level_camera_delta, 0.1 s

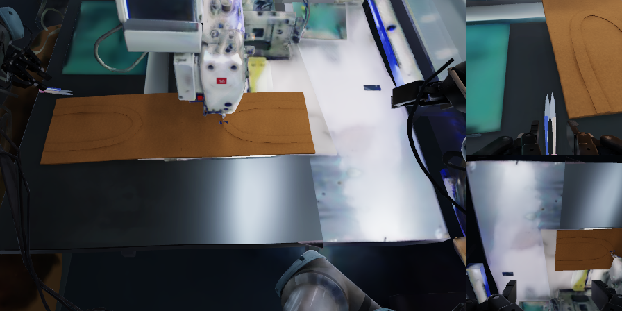R 353 457 378, -4 89 46, -100 -2 -5, 88. L -539 824 713, 58 82 -3, -5 0 -100, 37. Camera 871, 5 87 50, 100 -5 0

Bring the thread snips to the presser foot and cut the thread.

L506506501500500500501
